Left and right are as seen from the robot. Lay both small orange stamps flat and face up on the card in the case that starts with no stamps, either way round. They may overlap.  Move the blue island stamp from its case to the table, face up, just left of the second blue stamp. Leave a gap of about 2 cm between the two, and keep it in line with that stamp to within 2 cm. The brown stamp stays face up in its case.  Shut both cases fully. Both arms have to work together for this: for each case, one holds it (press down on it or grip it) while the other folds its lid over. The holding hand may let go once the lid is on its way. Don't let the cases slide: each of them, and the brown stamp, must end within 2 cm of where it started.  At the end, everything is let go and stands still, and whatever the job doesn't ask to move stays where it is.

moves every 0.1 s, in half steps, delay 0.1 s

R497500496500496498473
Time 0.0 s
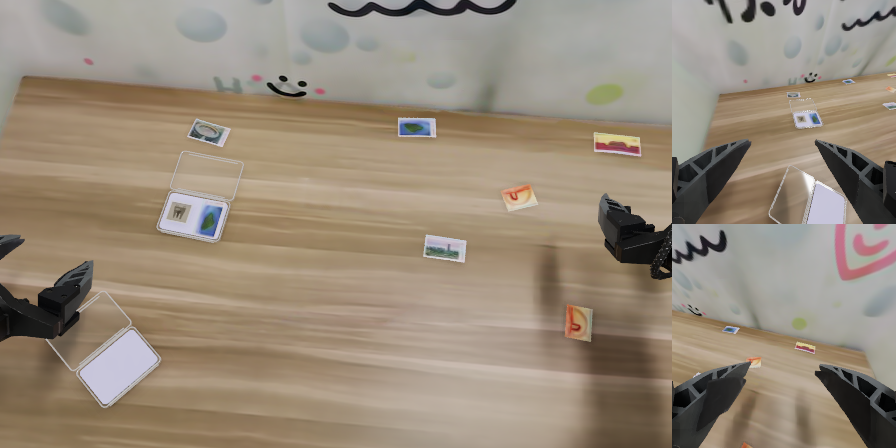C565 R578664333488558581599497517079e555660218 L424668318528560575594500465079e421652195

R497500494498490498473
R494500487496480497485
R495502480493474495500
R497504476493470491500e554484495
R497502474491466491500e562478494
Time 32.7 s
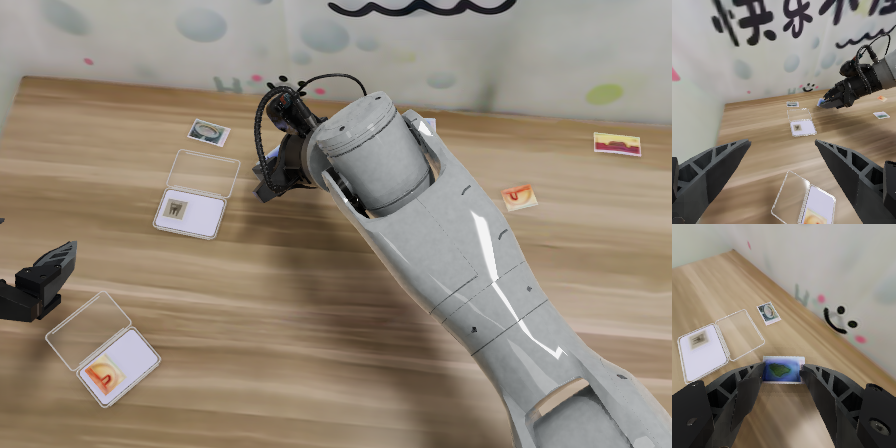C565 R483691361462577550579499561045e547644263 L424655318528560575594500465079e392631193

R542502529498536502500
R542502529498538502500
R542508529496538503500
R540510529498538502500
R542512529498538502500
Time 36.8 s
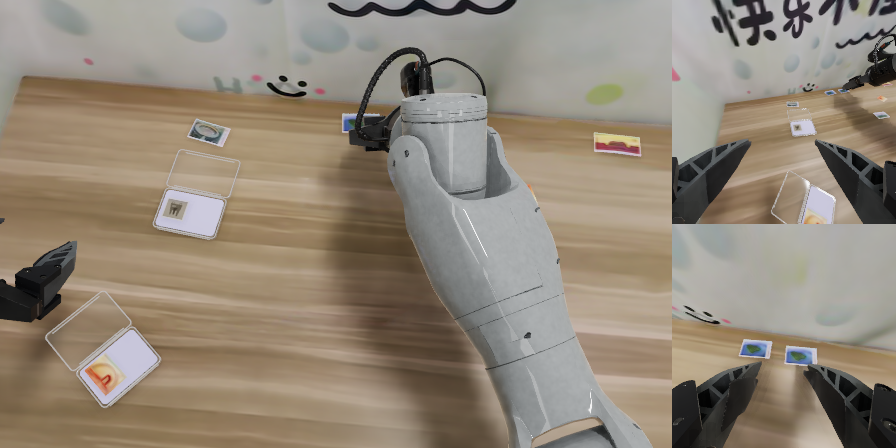C565 R522689367494579561600501508054e553648256 L424655318528560575594500465079e392631193

R545502476498494498500
R545502476498494498500e567482487
R552502469498490498500e580476479
R575498470499490496500
R545500478500494498500
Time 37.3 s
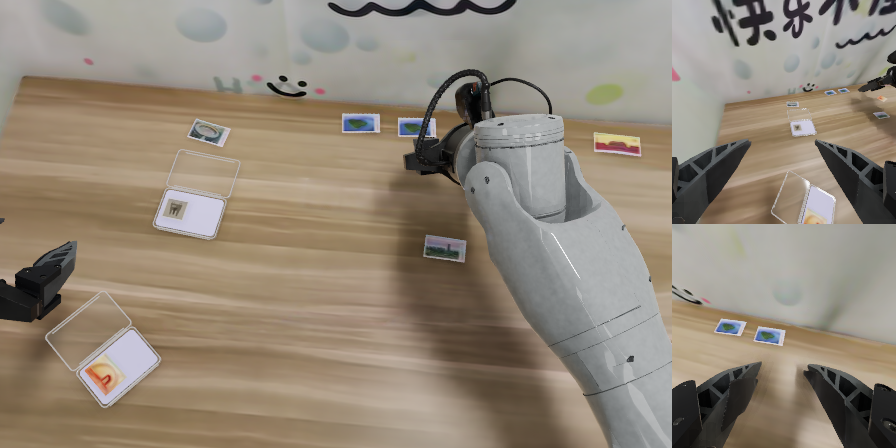C565 R536689360489580559599501516054e572644251 L424655318528560575594500465079e392631193

R545508476498494498500
R549510471498492500500e570462479
R563510471498494498500e576452478
R545506478499494496500
R534508483500494498500
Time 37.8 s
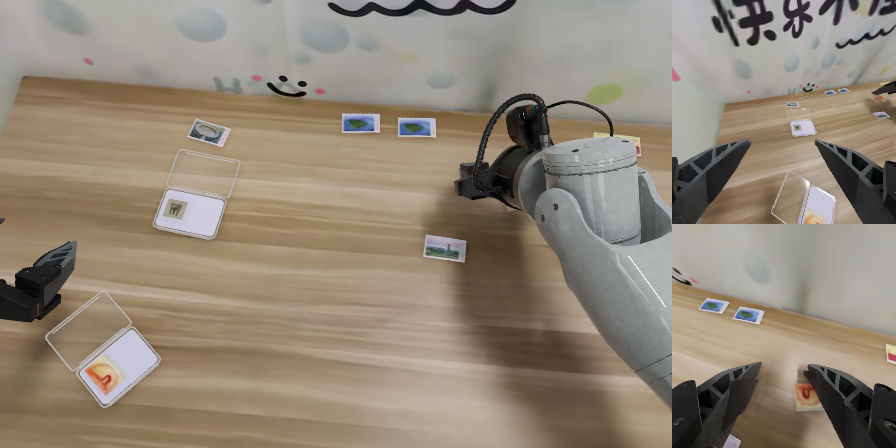C565 R548691354487580558598501521054e586637246 L424655318528560575594500465079e392631193

R524514483
R526516484498498498500e529470494
R520514487e528470498
R521506493499496496500
R513506494
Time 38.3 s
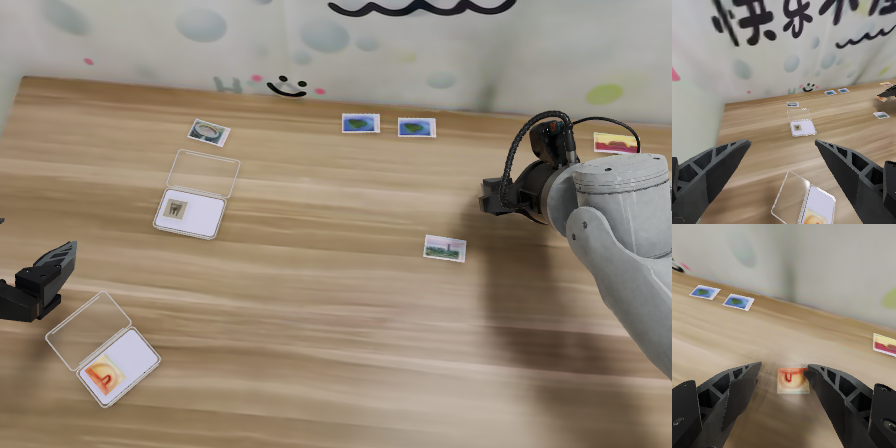C565 R553694351485581557597501525054e593631243 L424655318528560575594500465079e392631193

R511506494
R509508495
R509510495e512482502
R509512495e513480504
R512506496500498498500
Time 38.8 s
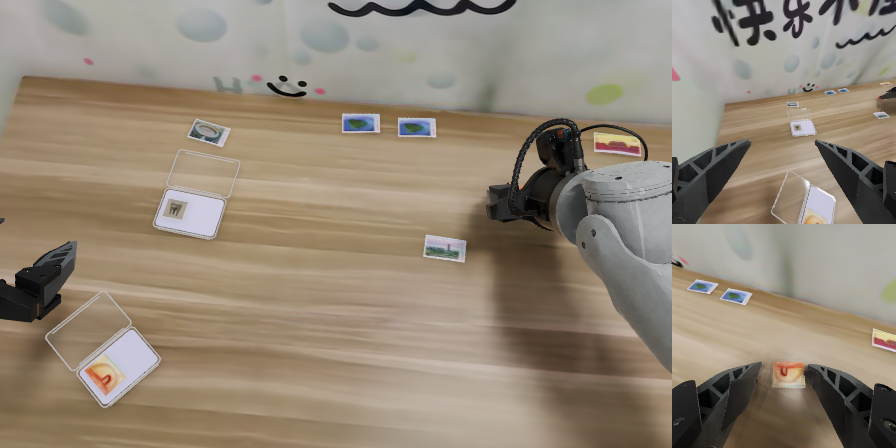C565 R555695350485581557597500525054e595629243 L424655318528560575594500465079e392631193

R504504497
hold
hold
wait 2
R502504502
R504510501
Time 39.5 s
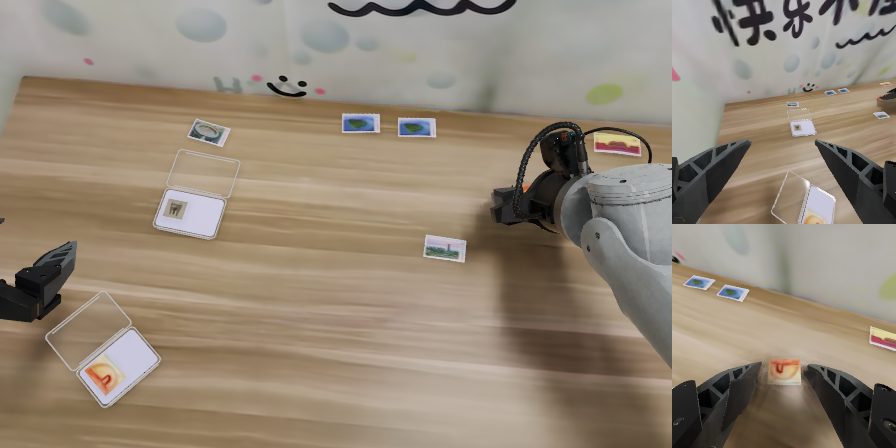C565 R556696350485581557597500526054e596628243 L424655318528560575594500465079e392631193

R502510500
R500510498
R498512498
R496514499
R496516497e501494508
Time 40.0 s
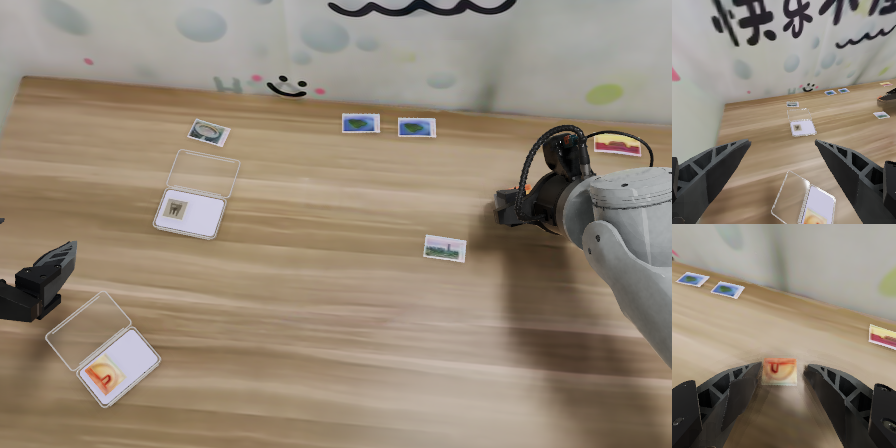C565 R556698350485581557597500525054e596628243 L424655318528560575594500465079e392631193

R496514497e501494508
R502514498
R501518496
R500500500500500500500
R500500500
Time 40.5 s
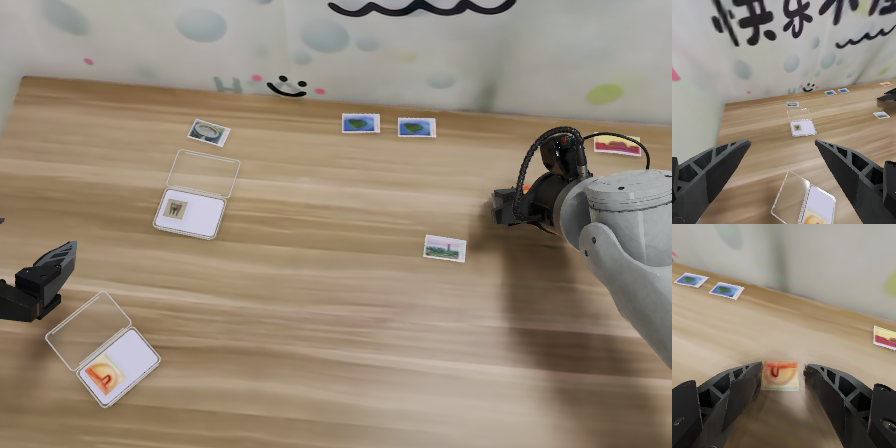C565 R556699351485580558597500526054e596627244 L424655318528560575594500465079e392631193

hold
hold
R500502498500500500477
R500504498500500500477
R498504498500500500488
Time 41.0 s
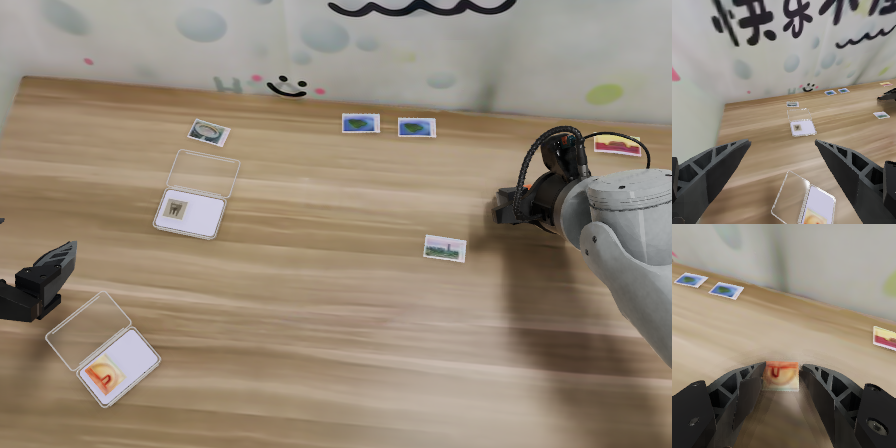C565 R556699351485580558597500526035e596627244 L424655318528560575594500465079e392631193

hold
hold
hold
R500494498500500500506
R500486498
R500470500
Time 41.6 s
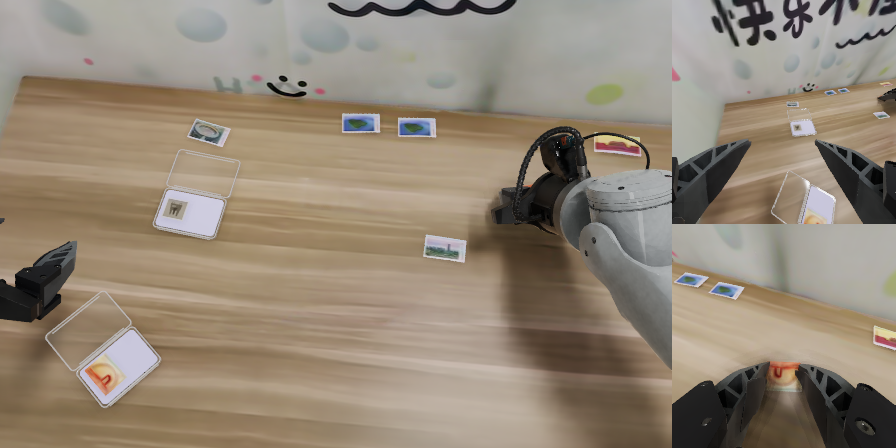C565 R556698351484580557597500526035e596627244 L424655318528560575594500465079e392631193

R501456504
R501466506
R501482506
R502494502
R500494502
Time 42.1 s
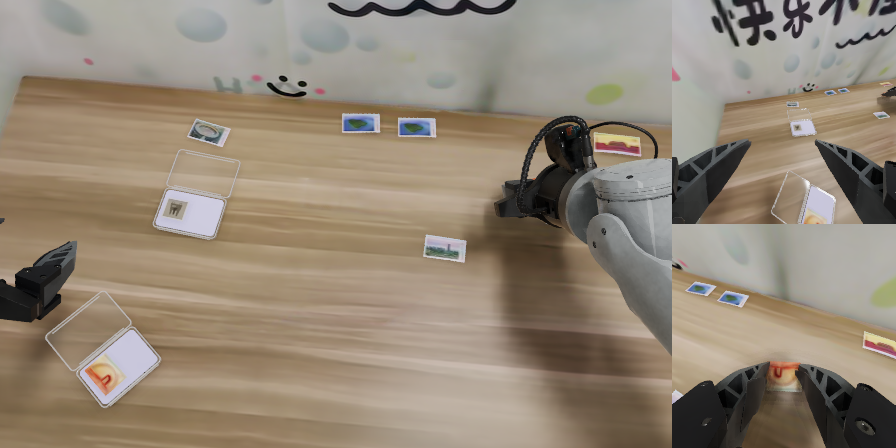C565 R556694351485580558597500526035e597626243 L424655318528560575594500465079e392631193

R500494502
R500494502
R502496502
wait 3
R492498497500496500500 L492500489498500500460
R485496494500492500500 L487500478494502503460
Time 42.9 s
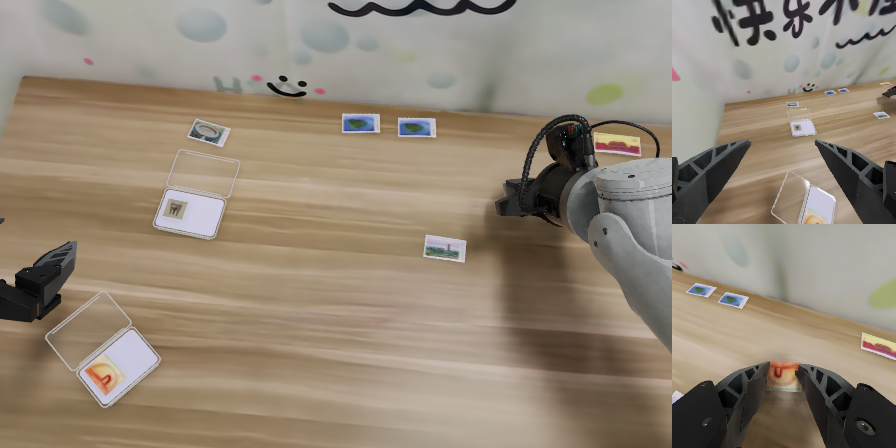C565 R555693351483580558596500527035e597625243 L423655317528561574594499465055e391628191

R472496488500486500500 L475510465491502505460
R461496483500482498500 L468520456489502506478e487444463
R448496477500476498500 L468540458489500506491e487440463
R442494473500470500500 L473560461489500506500
R459498479498478500500 L480550472492500503500
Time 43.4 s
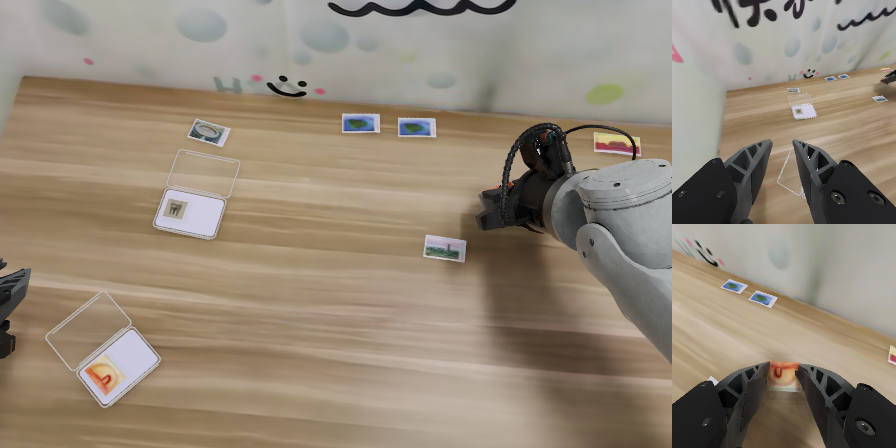C565 R544691346472580553589500545035e598623244 L417663308527567569593501463025e390621185

R461498483500482498500 L487554482
R453498478500476498500 L492566487496500501500
R446500475500474500500e502486514 L494576483492500501500e494490501
R442500475500474500500 L494572485
R438500472500470500500 L494572485
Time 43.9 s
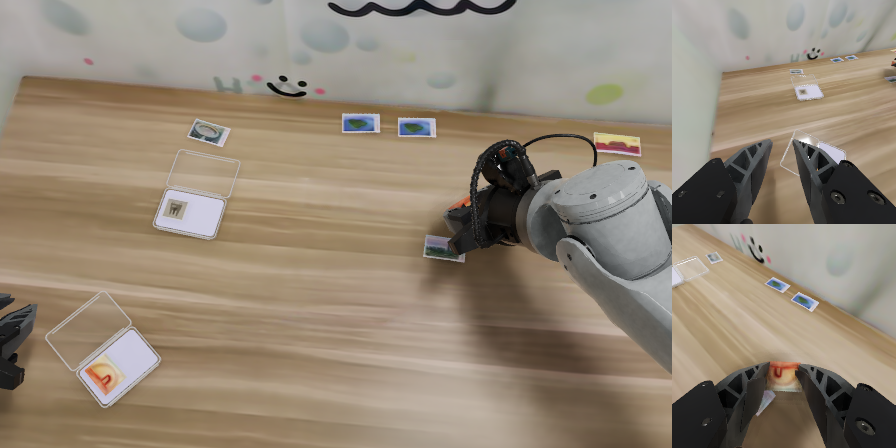C565 R532691340462580546577500564035e598621247 L415679305526569567593501463025e389618184

R451500480500476500500 L494554489
R447500479500476500500 L497538490
R436500474500470500500 L497528496498500500500
R447500479500476500500 L498520498
R449498479500476500500 L498508500
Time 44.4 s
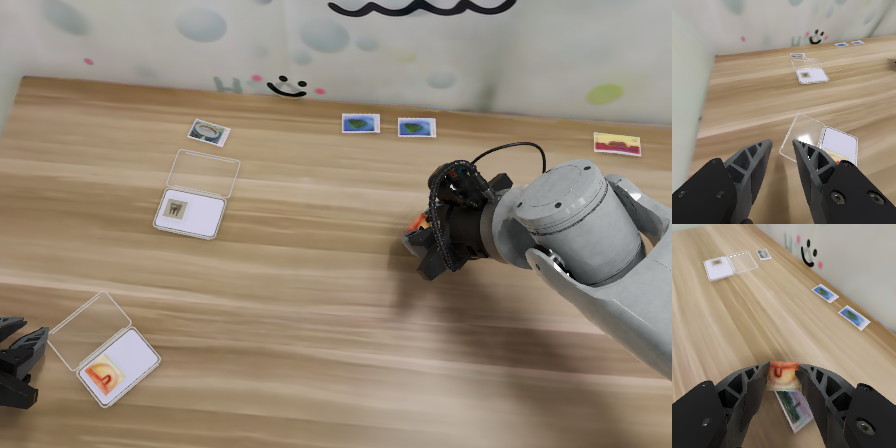C565 R519691334453581536561500579035e596620251 L414687303526570566593500463025e389618184

R438498472500470500500
R447500479502476500500
R447500481502476500500
R438500472500470500500
R449500481500478500500
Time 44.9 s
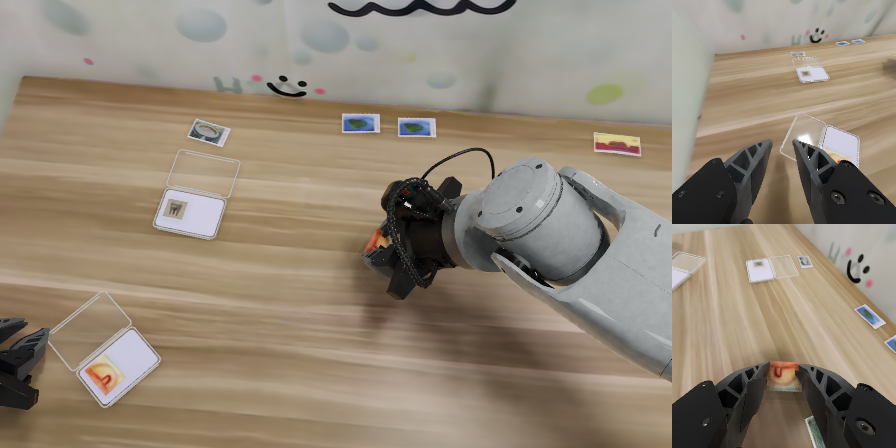C565 R505691327446580524540499592035e592620257 L414687303526570566593500463025e389618184

R451502480500478500500
R440502474500470500500
R451500478500476500500
R451500482500478500500
R442502475500470500500
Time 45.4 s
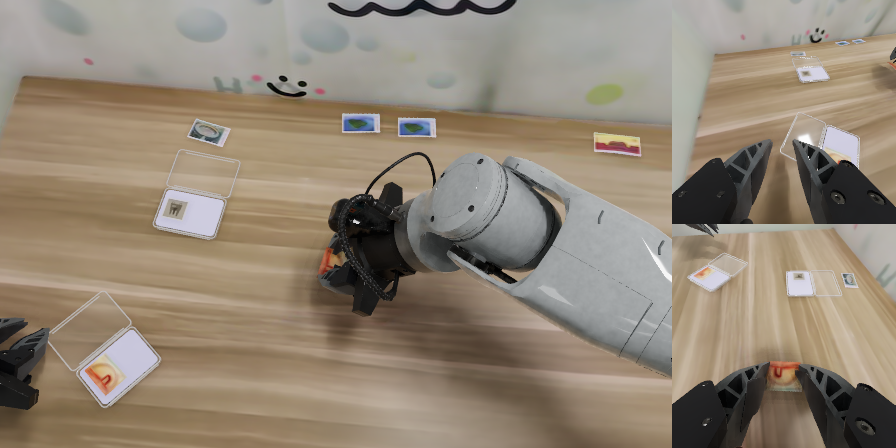C565 R492691321442580511519500598035e586620264 L414687303526570566593500463025e389618184

R449500479500476500500
R453502480500478498500e467510523
R442502473500470498500e457512528
R447500479500478502500
R449500481502478502500
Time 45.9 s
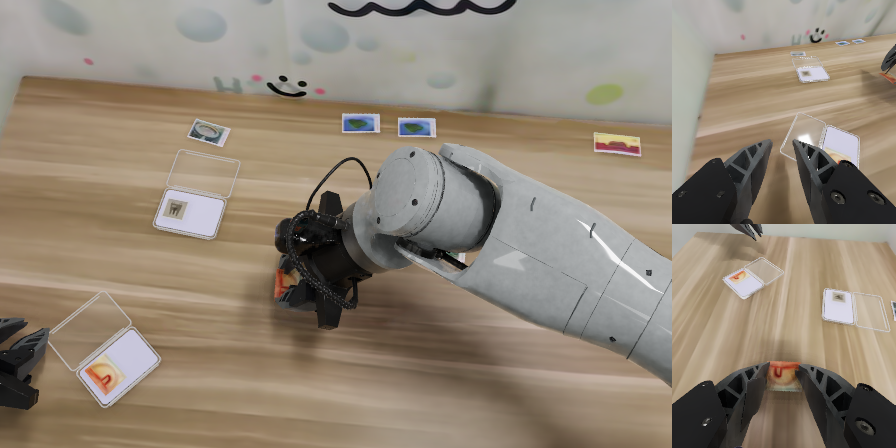C565 R480690316441580499499500600035e578621270 L414687303526570566593500463025e389618184

R442504473500470500500
R451500478500476498500
R453502482502478498500
R442502475500470500500
R450502476500476500500
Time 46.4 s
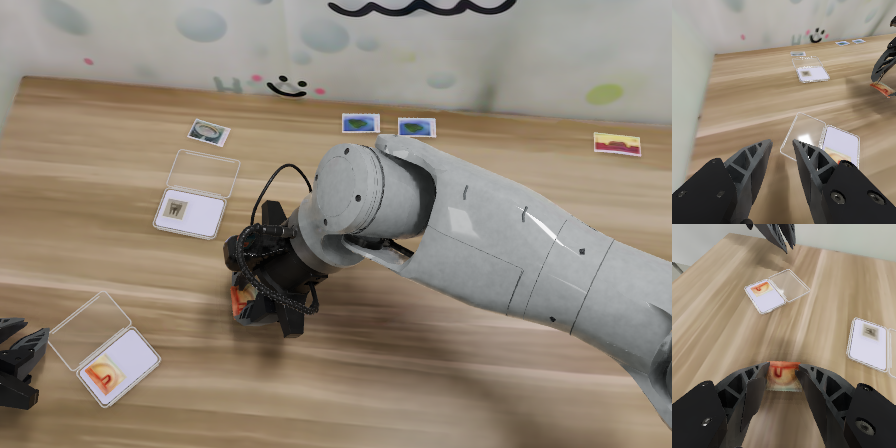C565 R466691309442580485474500597035e567620276 L414687303526570566593500463025e389618184

R451502480502478498500
R442502473500470498500
R449500479500476500500
R453506482502478500500e441506510
R444510475500470498500
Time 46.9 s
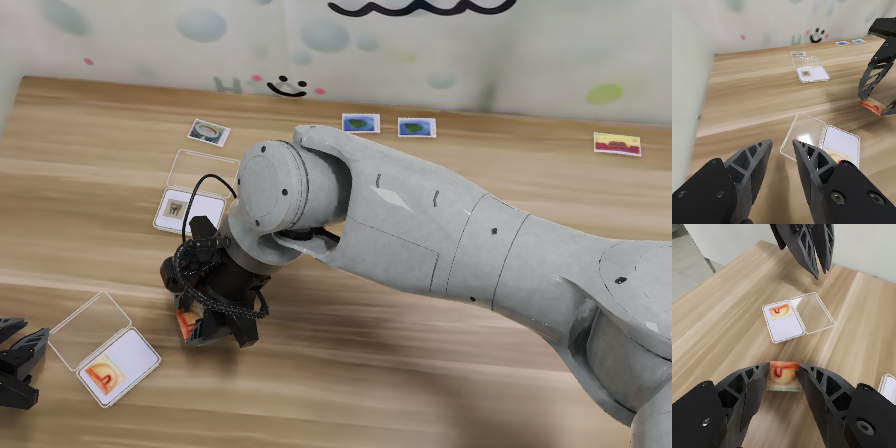C565 R453691303448581472452500588035e551620282 L414687303526570566593500463025e389618184

R448504475498476500500
R453510480502478500500
R451516478502474498500
R459510481500482498500
R470512490500488500500
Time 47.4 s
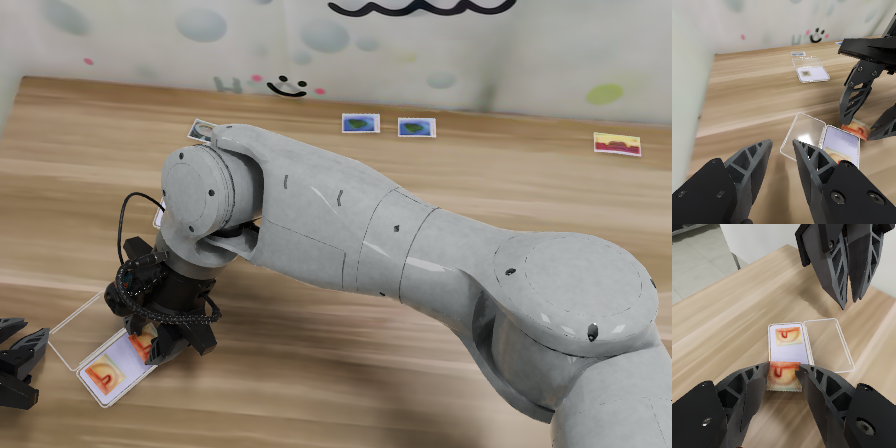C565 R441693298455581462436500577035e535620282 L414687303526570566593500463025e389618184

R474520489500486500500
R478516487500490498500
R487514492500494498500
R491516495500494500500
R493514495
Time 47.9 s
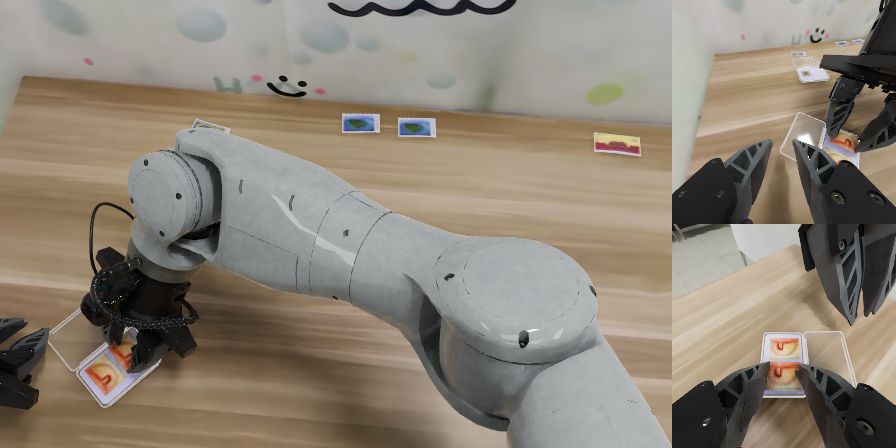C565 R437696297457581459431500572035e528620282 L414687303526570566593500463025e389618184

R497510496
R500506498502498498514
R499504496502498498509
R499502496
hold
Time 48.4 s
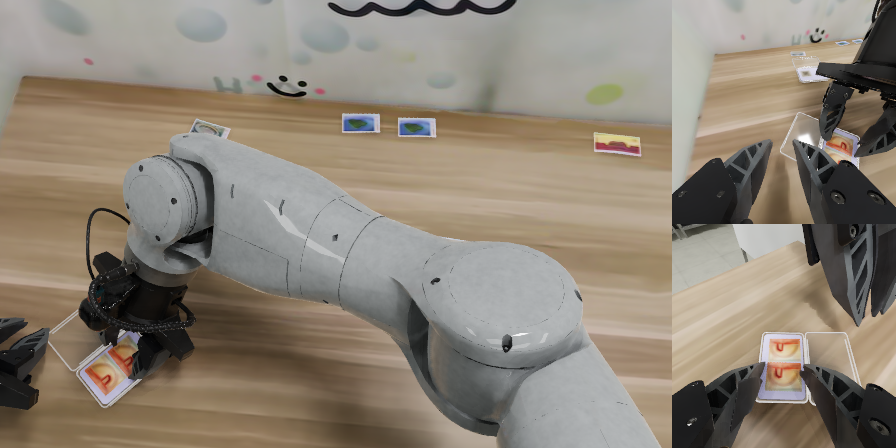C565 R437697296458581459430500572044e526620281 L414687303526570566593500463025e389618184

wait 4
R500494500
R500488500
R500484502
R503484504
R502486502
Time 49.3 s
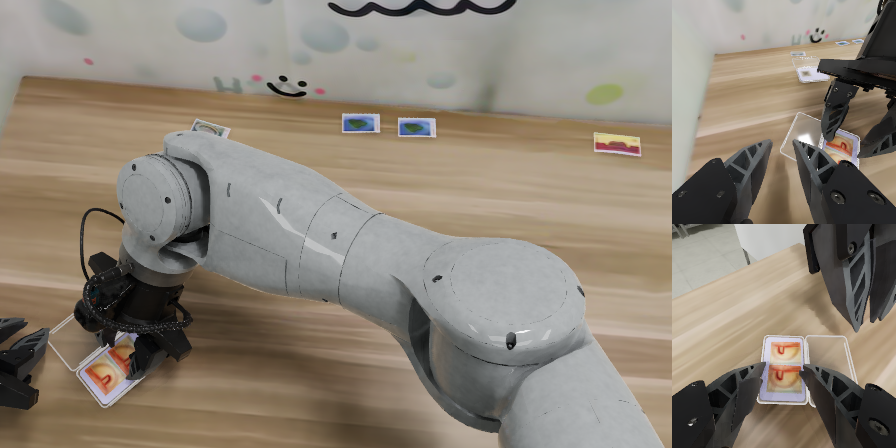C565 R437695296459582459430500571044e527619282 L414687303526570566593500463025e389618184

R500488502
R500488502
R500488502
R502490502
R503494504
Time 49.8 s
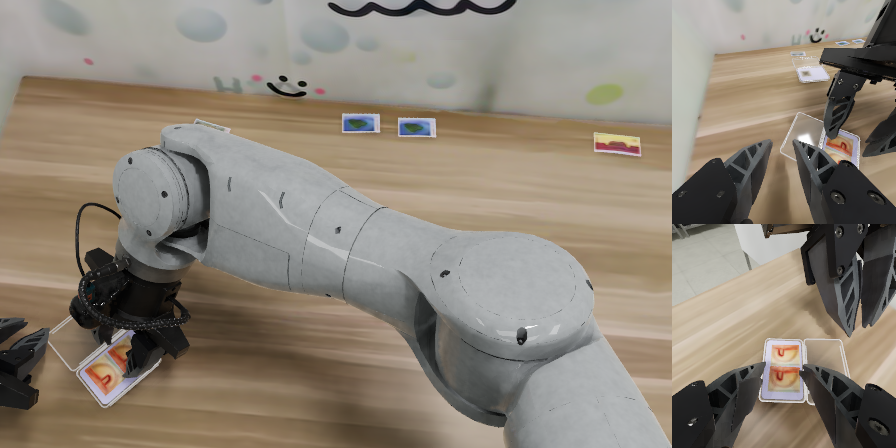C565 R437692296459581459430500571044e527618282 L414687303526570566593500463025e389618184

R503496504
hold
hold
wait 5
R502502500498500502460 L509502507
R506502501496500503460 L516504512
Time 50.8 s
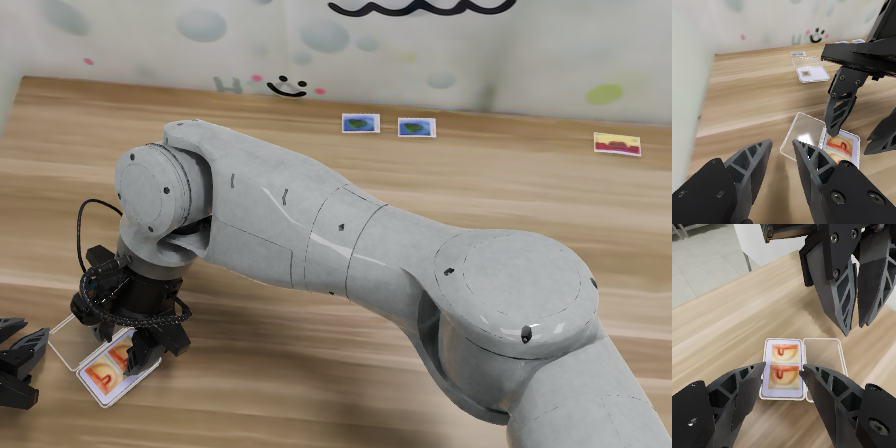C565 R437692296458581459430500571020e529619282 L415687304526570566593500463025e389620186

R514504502495500505471 L525514519
R519506506493502509491 L529524522
R523510507489502510500 L529532518
R521510503489500510500 L522532515
R517508506493502507500 L515522510
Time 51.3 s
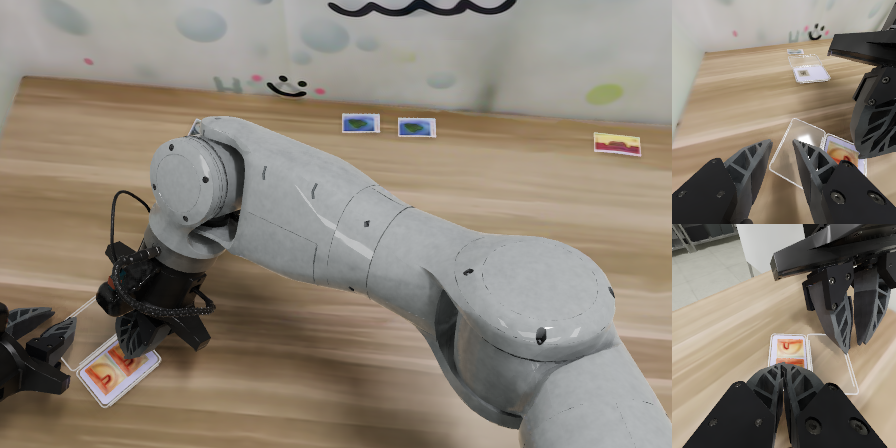C565 R442693297452574453430500571000e532621282 L421693309526570566593500463025e388624190

R515512504495502505500 L507514505
R515514504495500505500 L502512502
R510514503 L500510502
R506514503 L502504502
R504512499498500502500
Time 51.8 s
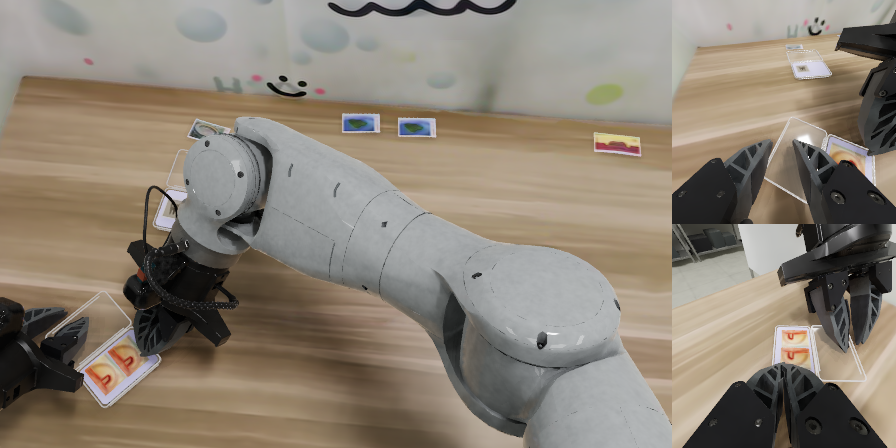C565 R444696298450572451430500572000e532622281 L421695309526570566593500463025e388626192

R502512498
R500510498
R498510498
R500512498
R499512496
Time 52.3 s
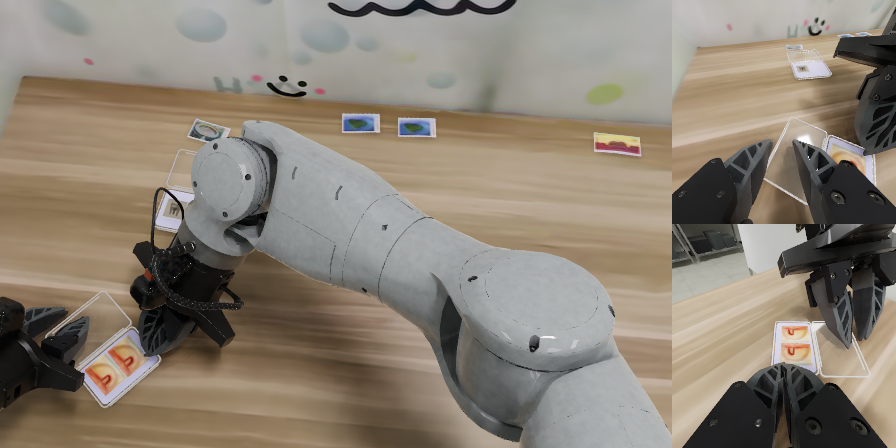C565 R445697298450571451430500572000e532623281 L421695310526570566593500463025e388626192

R499508496
R499506496
R500506498
R500506498e496492503
R500504498
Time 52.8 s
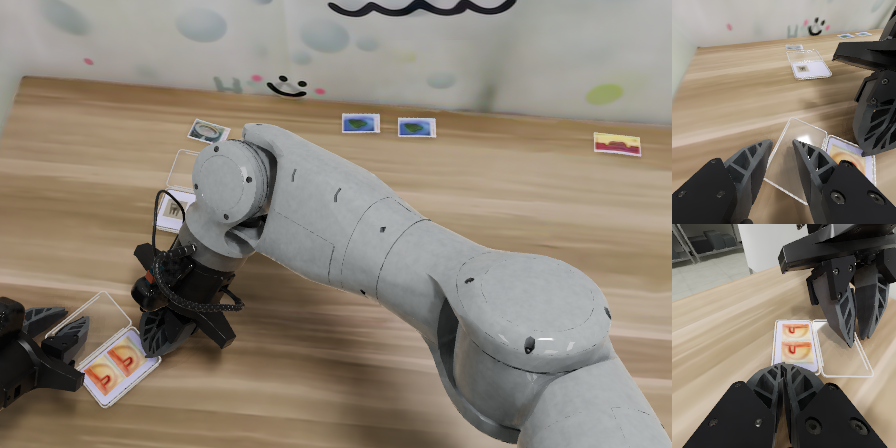C565 R444698298449570451430500572000e531623280 L421696309526570566593500463025e388626192

R504506499
R502504500
R502504500
R502504500
L502504500500502500500
L502506502500504500500
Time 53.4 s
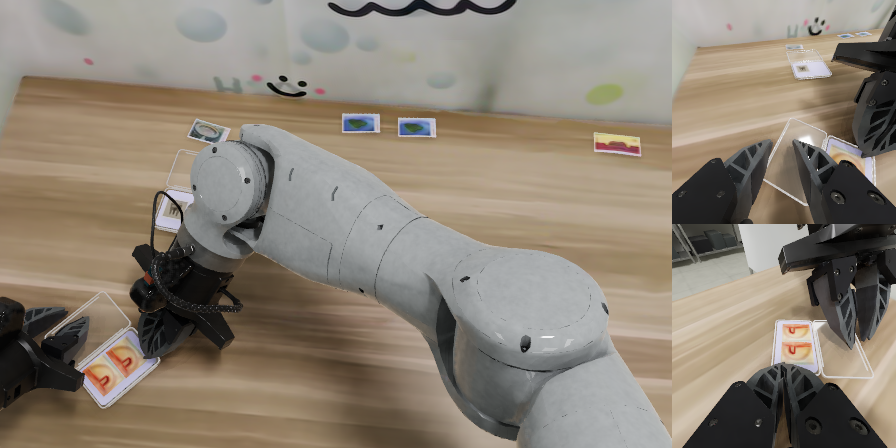C565 R444698298450571451430500571000e531623281 L422696309526570566593500463025e388626192

L500510502
L498512502
L500508500
L498508500
L498510500
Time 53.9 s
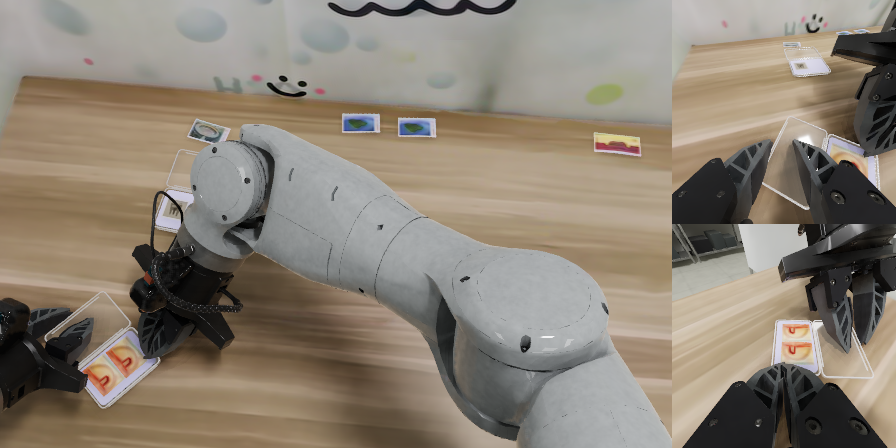C565 R444698298450571451430500571000e531623281 L422698310527570566592500461025e387626194

L498512500
L498512498
L500500500
L500500500500500500500
hold
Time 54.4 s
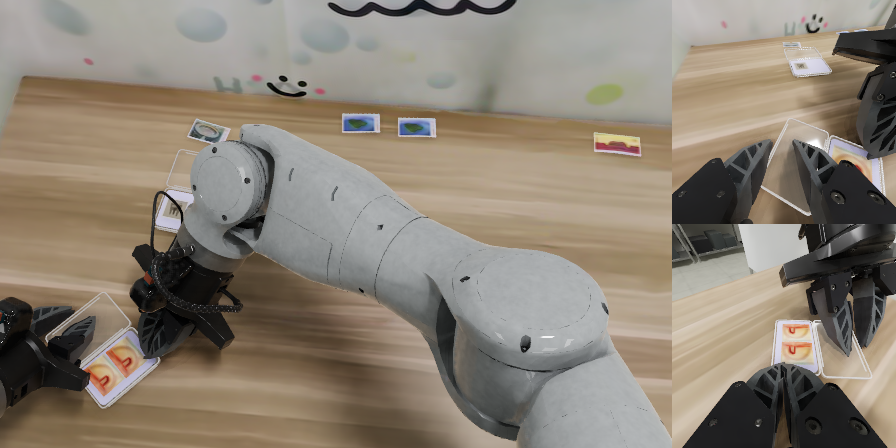C565 R444698298450571451430500571000e531623281 L422698311528569566592500461025e387627194

hold
L503502492
L508502487
L512500486
L514500486
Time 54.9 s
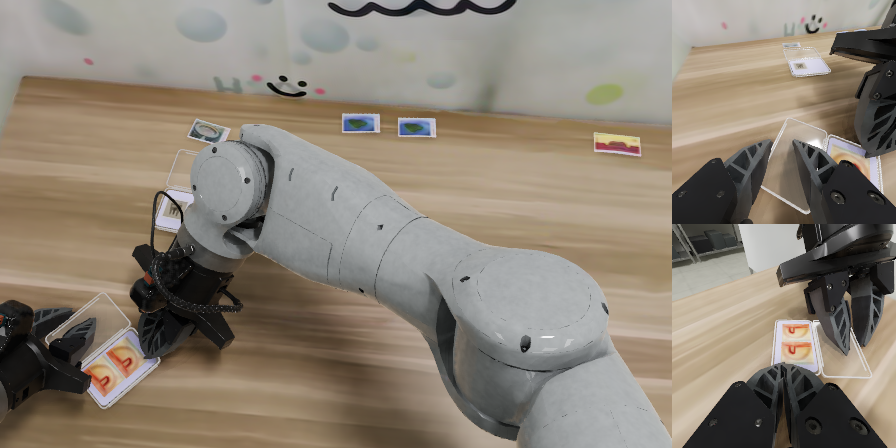C565 R444698298450571451430500571000e531623281 L423698310526569567592502462025e388626193

L513488488
L513478490
L515470492
L517468488
L520468483
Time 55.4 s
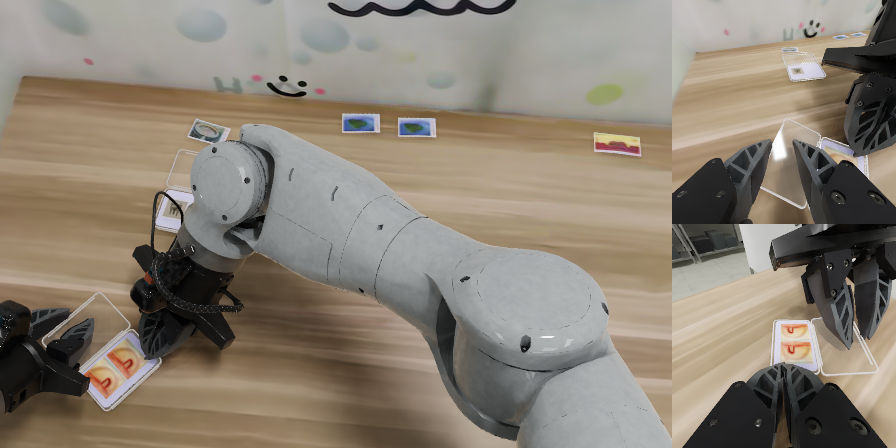C565 R445698298450571450430500571000e531623281 L424691308526569567592502462025e388624190

L522470481
L513478490497502496509
L502484500497500496509
L495498505500500500505
L497508504
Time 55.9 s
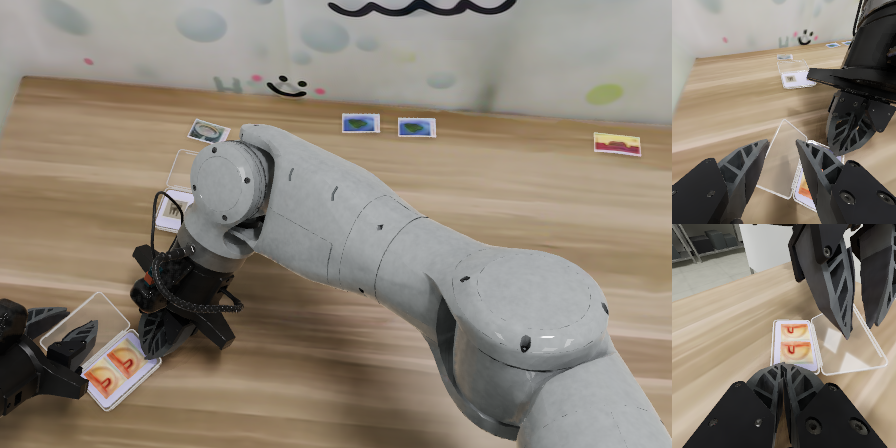C565 R445698298450571450430500571000e531623281 L426688307528570566592500461033e388623189

L498514502
L498512500
L496510503
L498512502
L498512502
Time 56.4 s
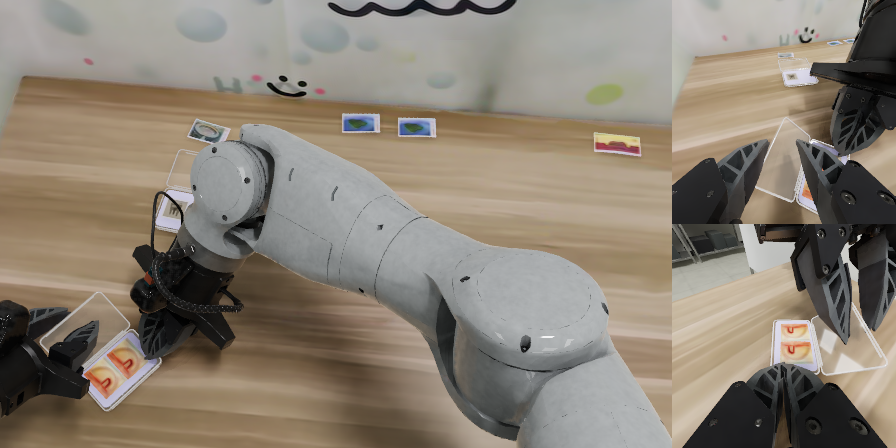C565 R445698298450571450430500571000e531623281 L425691307527570567592501461033e388624190

L500510500
L502506498
L502504498
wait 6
L514496482
L525490464
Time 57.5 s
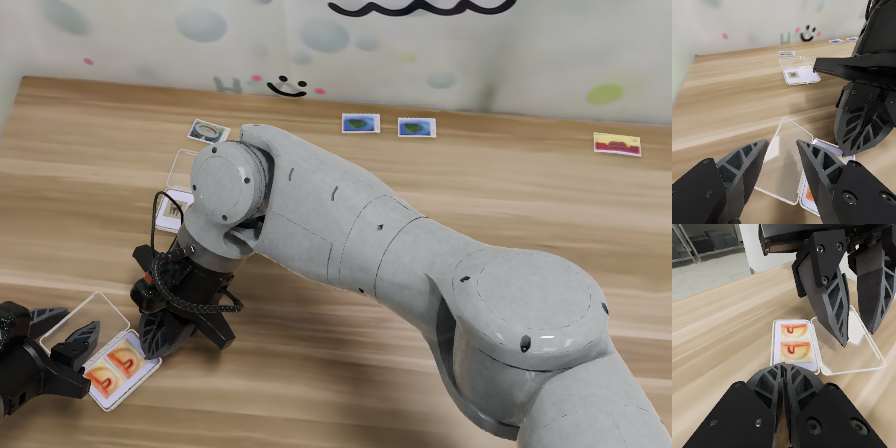C565 R445698298450571450430500571000e531623281 L425691306526569567592502462035e389623188

L540482454
L550478451
L554488450495502495500
L552502449493502495500
L540514454491502495500
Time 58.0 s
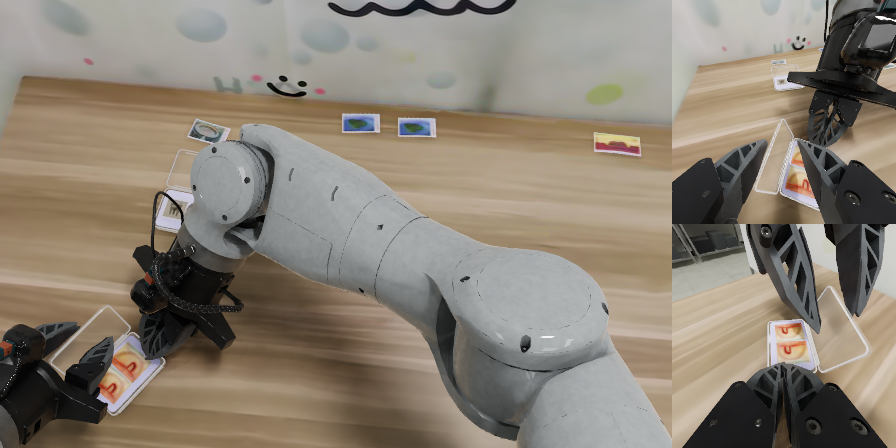C565 R445698298450571450430500571000e531623281 L435687297527569567592501461035e392620182

L519504479
R500498500 L509500491
R500494500 L507500493
R516490516 L503502496
R531486532 L505502495
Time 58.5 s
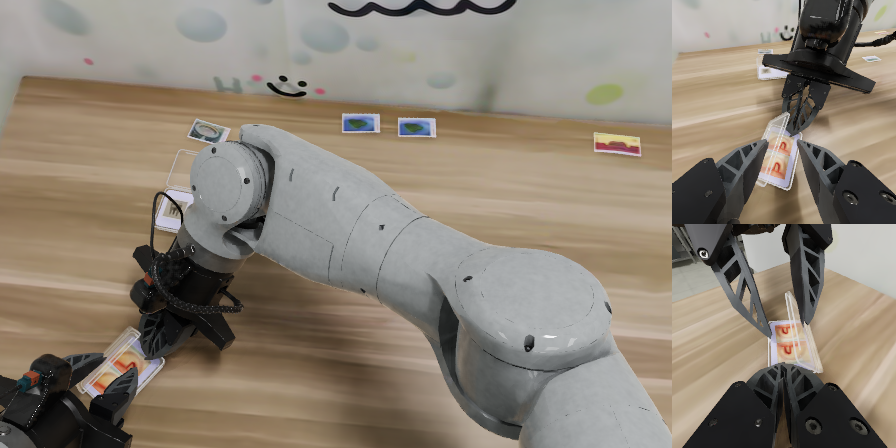C565 R447697299451571450429500571000e532622281 L439689293528570566592500461035e393618180

R541478549 L507508493
R545472552 L509514491
R529480538 L505510493
R518474526 L503516492
R515462518 L505522491
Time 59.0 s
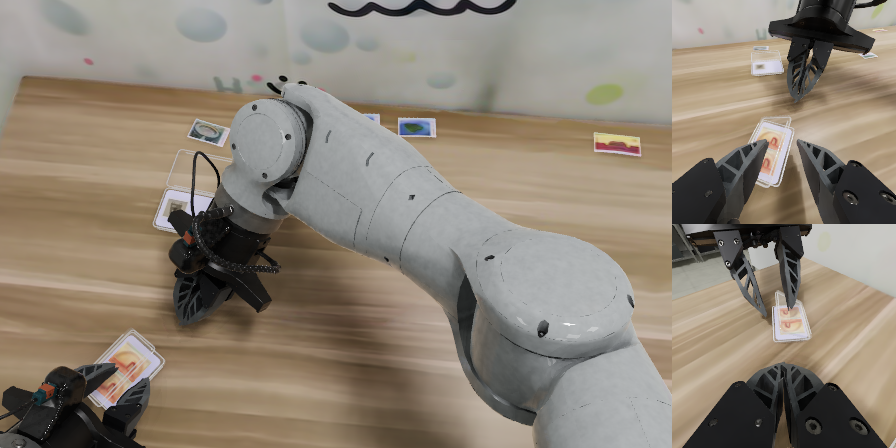C565 R455693307451572450430501571000e535619283 L441691291528570566592500461035e394619179

R510460517 L503526492
R503466510e514470512 L502522498
R499480504e505474509 L496514503e512512496
R505494505 L495510505e510510497
L492508503
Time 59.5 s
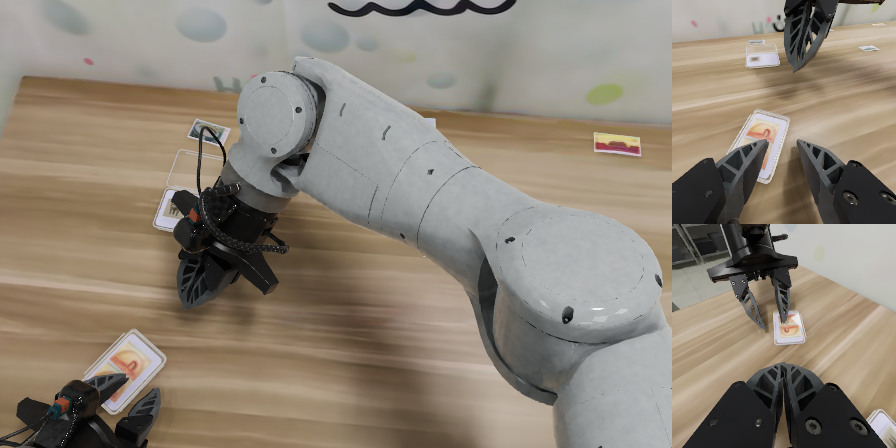C565 R457687309450572451430500571000e537615285 L443696290529569566592500461034e395620179

R498496502 L492508499
L492494497
L492482497
L492474499
L494472501
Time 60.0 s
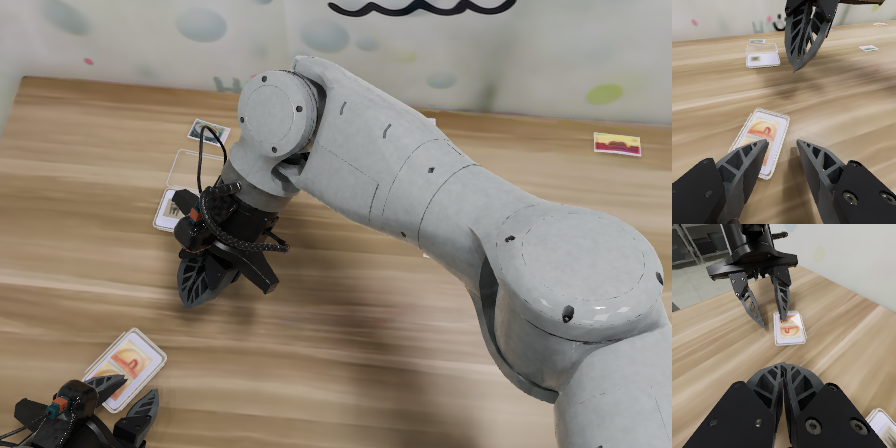C565 R457686309450571451430500571000e538614285 L442693289528570566592500461034e395619178

L494476499
L494480499
Re497486504 L492482501
Re497486504 L492484503
R504504501 L494486503
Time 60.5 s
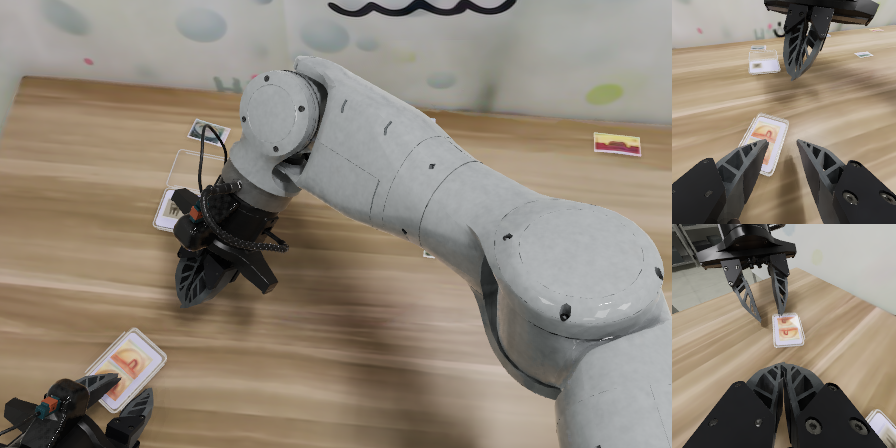C565 R457687310450571451430500571000e537613285 L442689288528570566592500461034e395616176

L494486501
R496500497 L494486501
L494490503
L494494503e509502493
L494496503e509502493
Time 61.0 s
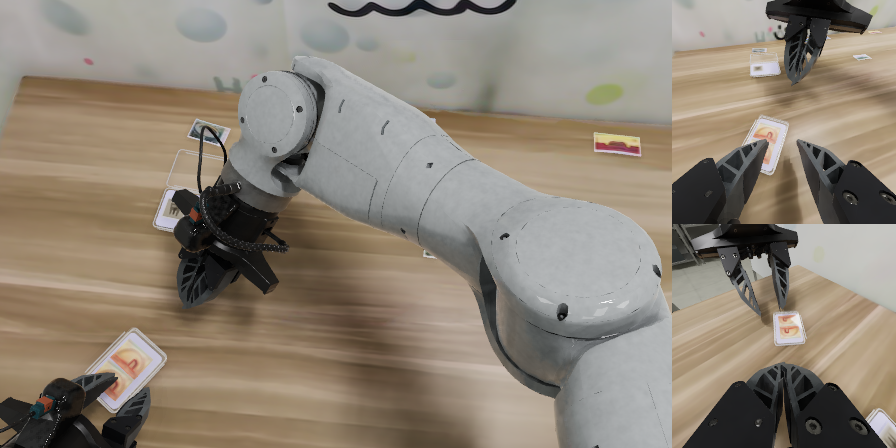C565 R456687309450571451430500571000e537613286 L442688288528570565592499461034e396615176

L493496505
L493494507
L493494507
L497496504
hold
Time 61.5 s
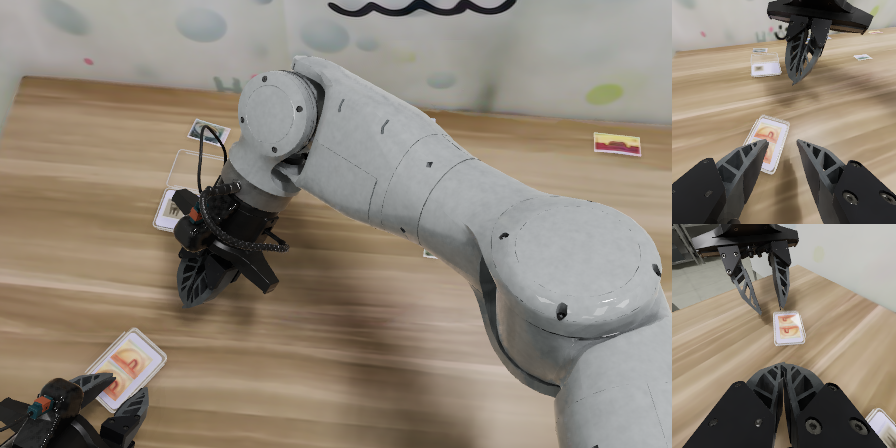C565 R456687309450571451430500571000e538612286 L442688288528570566592500461034e395617177

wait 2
R501500504500504500500 L502500516502506500490
R501500510500510500500 L506500529500510500490
R504502516498516500500 L507502550500518500494
R505502520498522500500 L511500567500524500500
R502502516500518500500 L504500560500520502500
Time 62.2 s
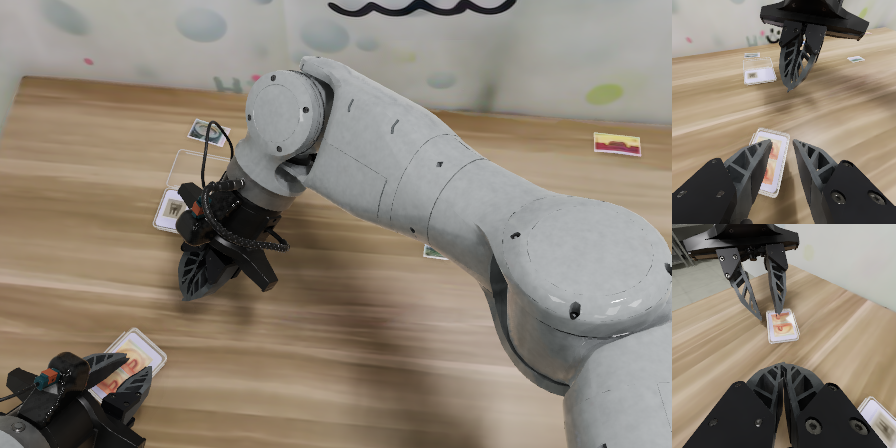C565 R456687313444571458440500580000e541613286 L444687299537570561586500449025e390622188

R504502516500518500500 L508498561502520502500
R503502520498522500500 L513504565500522500500
R505504522498524500500 L512500573500524500500
R504502512500514500500 L506502546500516500500
R503502510500514500500 L504502548500516502500e488512560
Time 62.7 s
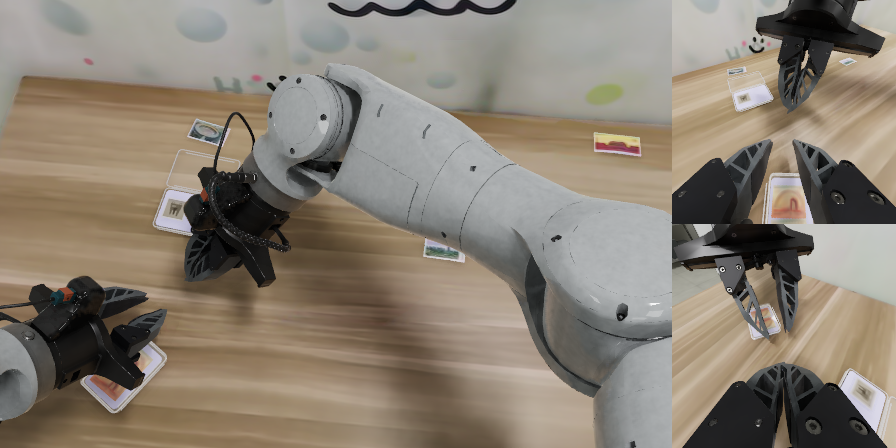C565 R457688318438571467452500588000e547613285 L446687312546569555576501435025e382627207

R502502518498520500500 L512506557498522500500e489514582
R505502522498524502500 L508500576500524502500
R504502514500514502500 L504502548500514502500
R503502510498514500500 L505500550500514502500
R500502518498522500500 L512504557498522500500
